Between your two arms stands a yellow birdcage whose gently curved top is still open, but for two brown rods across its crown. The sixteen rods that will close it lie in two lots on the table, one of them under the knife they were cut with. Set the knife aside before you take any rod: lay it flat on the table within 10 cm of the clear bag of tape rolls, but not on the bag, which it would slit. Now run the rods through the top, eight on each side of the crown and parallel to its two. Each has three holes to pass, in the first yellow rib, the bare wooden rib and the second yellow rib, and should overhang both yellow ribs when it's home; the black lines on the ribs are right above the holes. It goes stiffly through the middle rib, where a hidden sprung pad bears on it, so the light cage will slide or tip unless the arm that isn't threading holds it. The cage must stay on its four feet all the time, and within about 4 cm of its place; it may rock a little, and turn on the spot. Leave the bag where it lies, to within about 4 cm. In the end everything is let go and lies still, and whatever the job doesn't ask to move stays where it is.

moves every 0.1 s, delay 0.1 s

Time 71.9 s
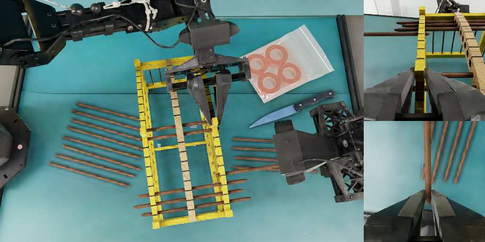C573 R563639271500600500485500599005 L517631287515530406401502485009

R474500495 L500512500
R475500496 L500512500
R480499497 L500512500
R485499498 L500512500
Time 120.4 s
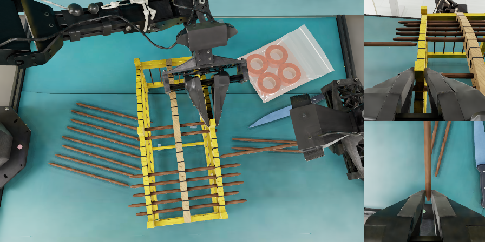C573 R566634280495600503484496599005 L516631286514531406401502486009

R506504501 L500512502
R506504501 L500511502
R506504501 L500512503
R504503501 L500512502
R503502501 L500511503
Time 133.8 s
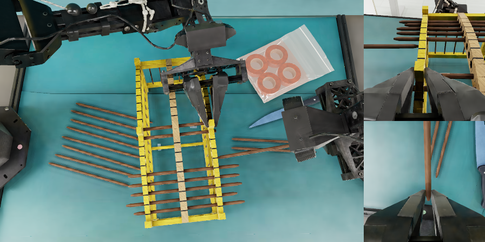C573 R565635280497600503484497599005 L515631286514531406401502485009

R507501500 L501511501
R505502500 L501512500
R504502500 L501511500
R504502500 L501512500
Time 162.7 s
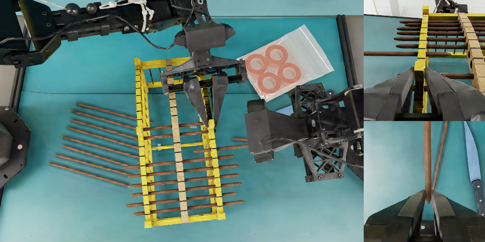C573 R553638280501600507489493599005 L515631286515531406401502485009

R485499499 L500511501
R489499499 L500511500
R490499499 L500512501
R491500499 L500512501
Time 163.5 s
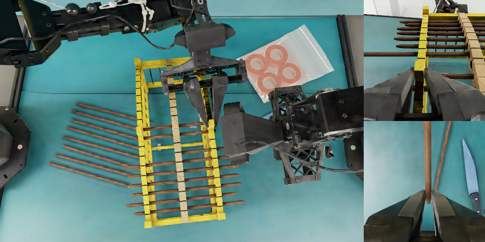C573 R546638279501600507489493599005 L515631286515531406401502485009

R499498500 L500512501
L500512501
L500512501
R499498500 L500512500
L500511501
L500511501
L500511500
L501512500
L500512501
L500512501
L500511501
L500511501
L500511501
L500511501
L501512500
L500511501
L500511500
L500512501
R493501500 L500512501
R487501500 L500511500
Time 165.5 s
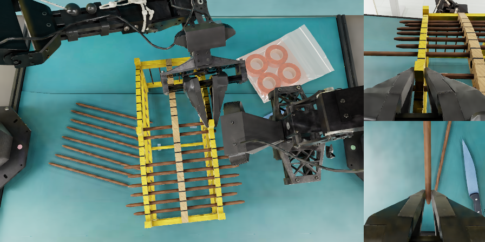C573 R545638279500600507489493599005 L515631286515531406401502485009

R479502499 L500512501
R476502499 L500511500
R476503499 L501511501
R477503499 L500512500
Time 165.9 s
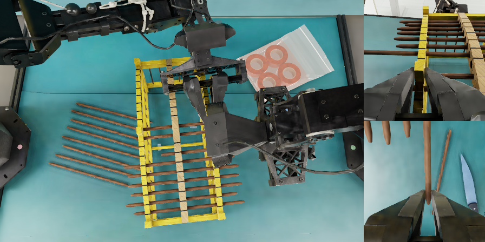C573 R538637278499600507489493599005 L515631286515531406401502485009

R482503499 L500512500
R487503500 L500512501
R491503500 L500511501
R491503501 L500511500
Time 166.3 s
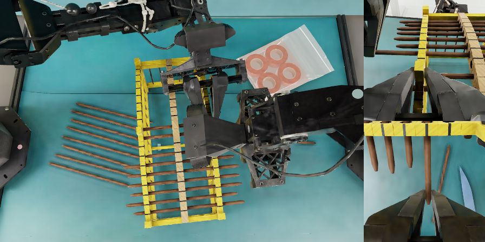C573 R531637278499600507489493599005 L515631286515531406401502485009

R493502501 L500512501
R494503500 L500511501
R497503501 L500511501
R499503501 L500511500
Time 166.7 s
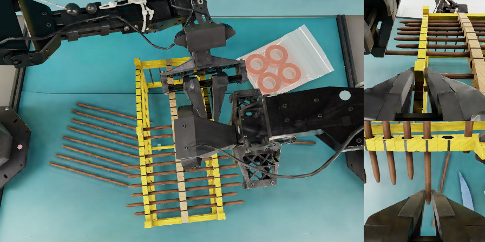C573 R528637277499600507489493599005 L515631286515531406401502485009

R501502501 L500512501
R501503501 L500511501
R501502502 L500511500
R501502501 L500511501
R501501502 L500511501
R501501502 L500511501
L500512501
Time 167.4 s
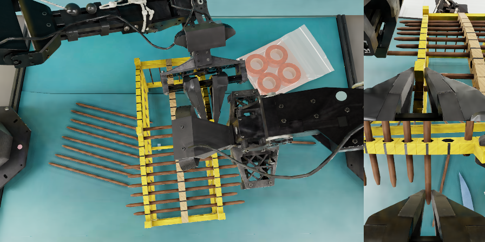C573 R528637277500600507489493599005 L515631286515531406401502485009

R501502501 L500512501
L500511501
R501501501 L500511500
L500511501
L500511500
L500512501
R494501499500501500496 L501512501
R487500499 L500512501
R481500499 L500511501
R479500499 L500511500
R486500499 L500512501
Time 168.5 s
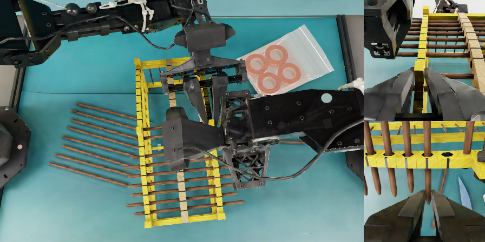C573 R524638277501600507489493599004 L515631286515531406401502485009

R492499499 L500511501
R497499500500501502514 L500512501
R498500500500500502507 L500511500
L500511501
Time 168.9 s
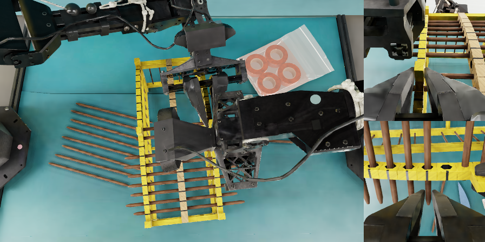C573 R522638277501600507489493599010 L515631286515531406401502485009

L500511501
R509495501 L500512501
R517489501 L500511501
R539491505 L500511501
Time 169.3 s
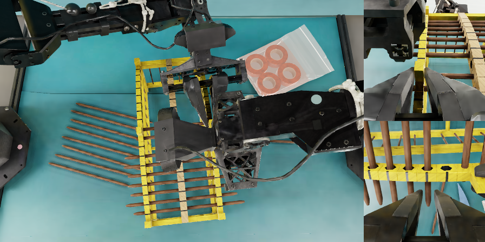C573 R523637277500600507489493599011 L515631286515531406401502485009

R558496507 L500511501
R568514511499504501500 L500512501
R570529514497506501500 L500511500
R570541517496509501500 L500512501
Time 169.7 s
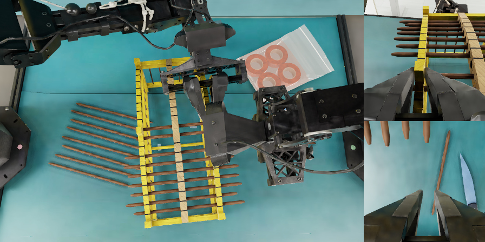C573 R541638279499600507491493599011 L515631286515531406401502485009

R570545518497509501500 L500511501
R568546516497508501505 L500511500
R567546515496507500505 L500511501
R554544511497506499500 L500511500
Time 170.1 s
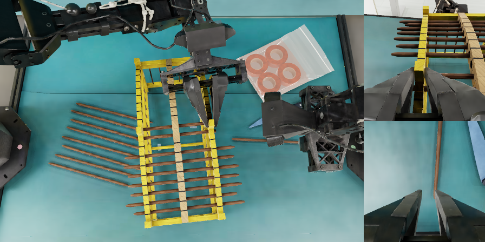C573 R565653285497600503500497600014 L515631286515531406401502485009

R541543509498506499500 L500511501
R527543504498503498500 L500511500
R518542503 L500511500
R512535501 L500511501
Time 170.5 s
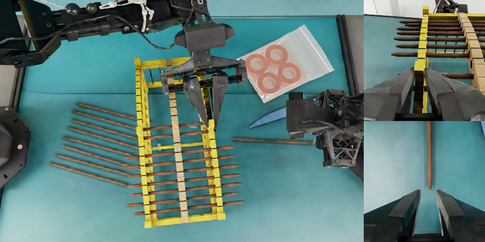C573 R576666288495600501505499600015 L515631286515531406401502485009

R509528500 L500511501
R508518499 L500512501
R508511499 L500511501
R508507499 L500511501
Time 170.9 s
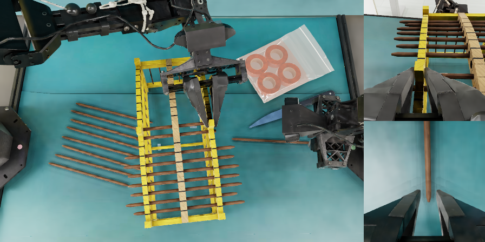C573 R577673289495600501506500600015 L515631286515531406401502485009

R508506499 L500512501
R509505499 L500512501
R508505499 L500511501
R506503499 L501512500
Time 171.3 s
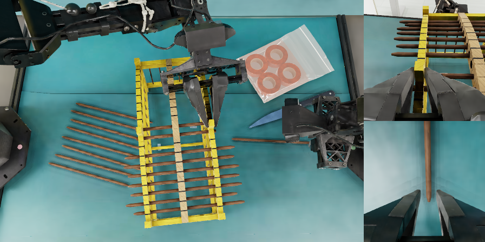C573 R577674288496600500506500600015 L515631286515531406401502485009

R504502500 L500511501
R502501500 L500511500
L500511500
L500512501
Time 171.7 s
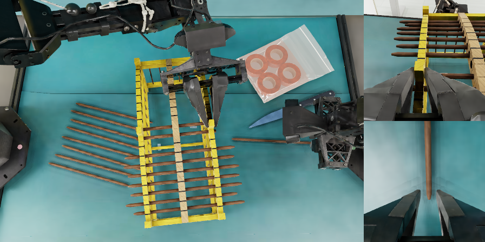C573 R579675288497600500506500600015 L515631286515531406401502485009

L500511500
L500511501
L500511501
R498504500 L500511501
R497508500500500498500 L500512501
R496508501 L501511501
R495505500 L501511501
R494502500500500500500 L500511500
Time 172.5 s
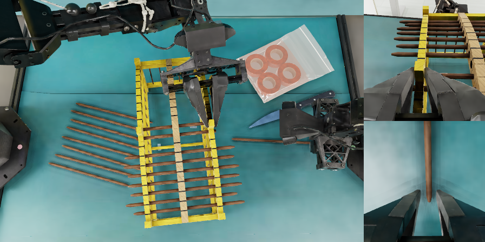C573 R579678288501600500506500600015 L515631286515531406401502485009

R492500501 L500512500
R493500501 L500512500
R495500500 L500511501
R495500500 L500512501
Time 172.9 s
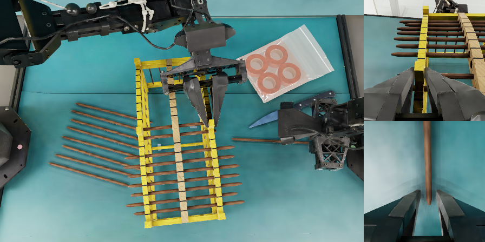C573 R579678288501600500506500600015 L515631286515531406401502485009

R495500500 L500511500
R495500500 L500512501
R495500500500500501484 L500512501
R495500500500500501484 L500512501
R496500500500500501494 L500512500
R496500500 L500511500
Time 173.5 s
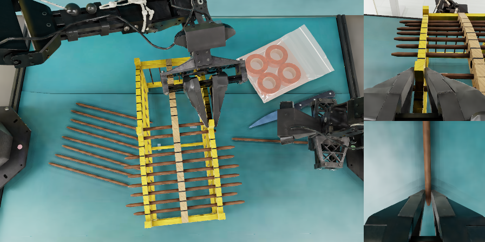C573 R579678289501600500506500600005 L515631286515531406401502485009

R495500499 L500512501
R495500500 L500512500
R496500500 L501512501
R495500500 L500511501
R495491500 L501511501
R494482500 L500511500
R492463499501499501496 L500512500
R489448499502497502496 L500512501
R486433498505493502496 L500511501
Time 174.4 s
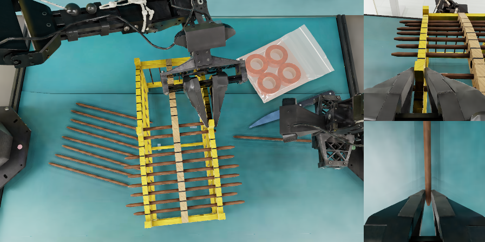C573 R579671288502600500506500600005 L515631286515531406401502485009

R485424497507489502496 L500511501
R484428496507488502496 L500511501
R484434497507490502496 L500511501
R480453496505493502496 L500511501
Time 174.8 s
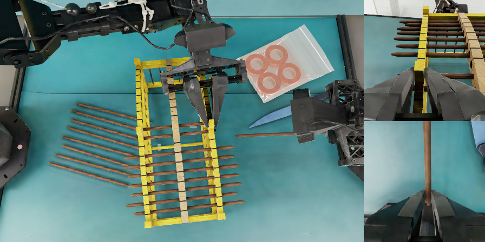C573 R576648288502600507495493600005 L515631286515531406401502485009

R475467495503496502496 L500511500
R475481495501498502496 L501512501
R476487495 L501511501
R483492496 L500512501
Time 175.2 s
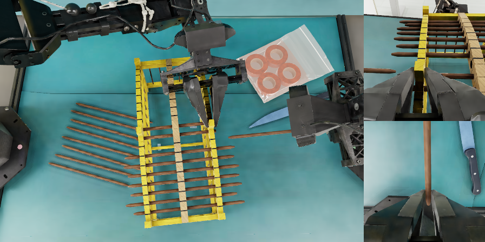C573 R570639287502599510490490599005 L515631286515531406401502485009

R489493496 L500512501
R493494497500500503496 L500511501
R493494497500500503496 L500511500
R493494497500500503496 L500511501
R494494498 L500511501
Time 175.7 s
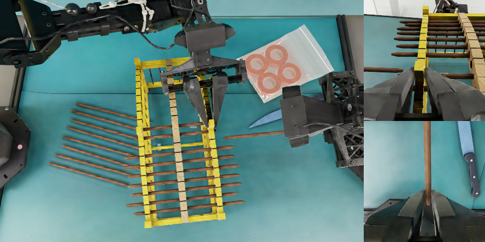C573 R568638287502599510490490599005 L515631286515531406401502485009

R495495498 L500511500
R497497498 L500511501
R498498500 L500511500
L500511501
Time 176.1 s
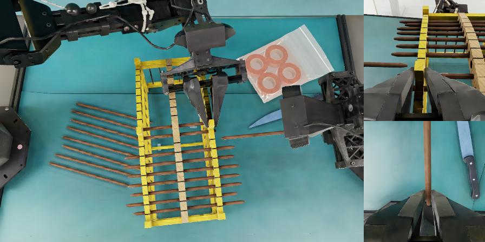C573 R566637286500600510490490599005 L515631286515531406401502485009

L500512501
L500511501
L500511500
L500512500
L500512501
L500511500
L500511501
L500512501
R498500499 L501512501
R497500499 L500512500
R495499499501499500496 L500511501
R494500499 L500511501
R494501499 L500512500
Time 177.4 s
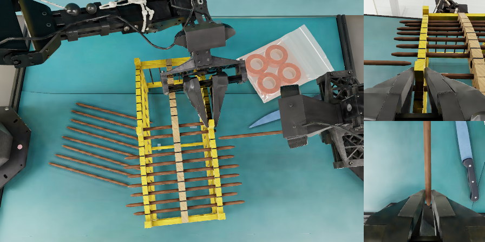C573 R565636286500599510490490599005 L515631286515531406401502485009

R494501499 L500511501
R493500499 L500512501
R493500498 L500512501
R494500498 L500511501
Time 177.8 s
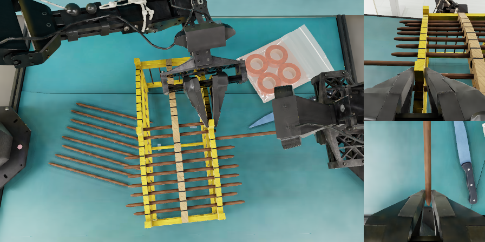C573 R563637286500599510489490599005 L515631286515531406401502485009

R494500498 L500511501
R497500499 L500511500
L500512501
L500511500
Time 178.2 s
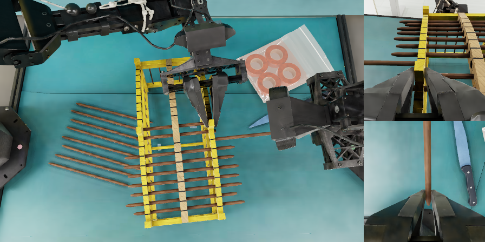C573 R561637286500599510489490599005 L515631286515531406401502485009

L500511500
L500511500
L500512501
L500511500
L500512501
L500512501
L500511500
L501512501
L500512500
L500512501
L500511501
R493501499 L500511501
R486502498 L500512501
R480502497 L500512501
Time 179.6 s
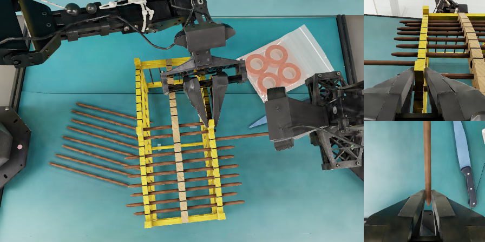C573 R560637285500599511489489599005 L515631286515531406401502485009

R476502497 L501512501
R475501497 L500512501
R476500497 L500511501
R482500498 L500512501
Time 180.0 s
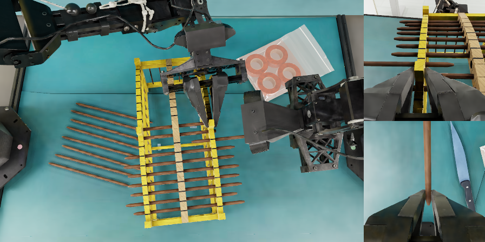C573 R552638284500599511489489599005 L515631286515531406401502485009

R486499498 L500511501
R489499498 L500511501
R490499499 L500511501
R492500499 L501511501
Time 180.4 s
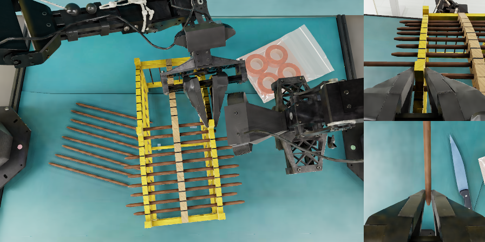C573 R546638284500599511489489599005 L515631286515531406401502485009

R492499499 L501512500
R495499499 L500511501
R498498499 L500512501
L500511501
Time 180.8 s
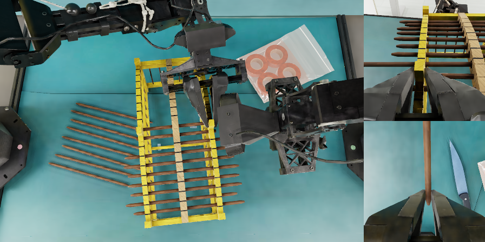C573 R544638284501599511489489599005 L515631286515531406401502485009

L500512501
L500512501
L500512501
L500511500
L500511501
L500511501
L500511500
L500511500
L500512501
L501511501
L500512500
L500511501
L500511501
L500511501
R493501500 L500511501
R487501499 L500511501
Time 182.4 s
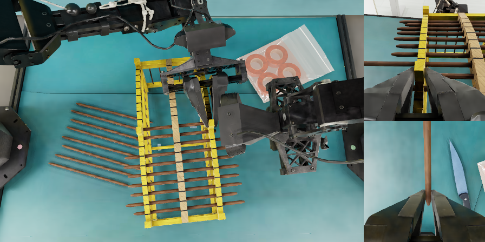C573 R544637284500599511489489599005 L515631286515531406401502485009

R480502499 L500511501
R476503498 L500512501
R476504498 L500511501
R476504498 L501512501
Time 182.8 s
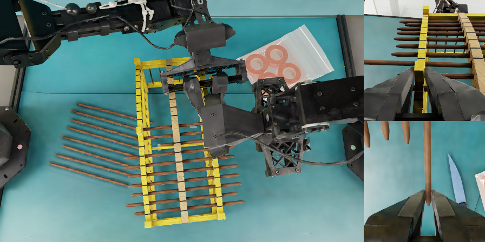C573 R537637283499599511489489599005 L515631286515531406401502485009

R482503499 L500511500
R487504500 L500511501
R490503500 L500511501
R492504500 L500512501
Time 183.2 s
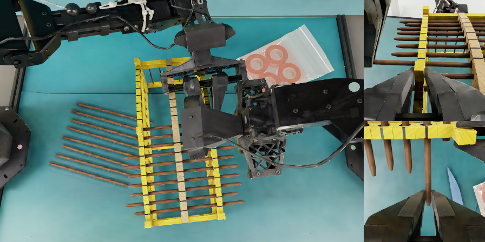C573 R530637282499599511489489599005 L515631286515531406401502485009

R493503500 L500512500
R493503501 L501512501
R496503500 L501512501
R499503501 L500511500
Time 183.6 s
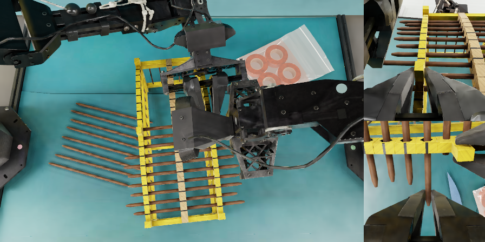C573 R528637282499599511489489599004 L515631286515531406401502485009

R501503501 L500511501
R500502501 L501511501
R501503501 L500512501
R501502501 L500512501
R501502501 L500512501
R502502501 L500511501
L500511500
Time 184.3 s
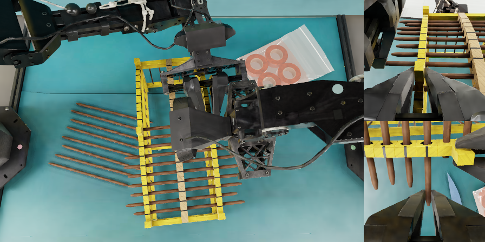C573 R527637282500599511489489599005 L515631286515531406401502485009

L500511500
L500512501
L501512501
L500511501
L500511500
L500512501
L500511501
L501512501
L500512500
R494501499 L500512500
R488501499 L500511501
R483500499 L500511500
R482500499 L500512501
R486499499 L500512500
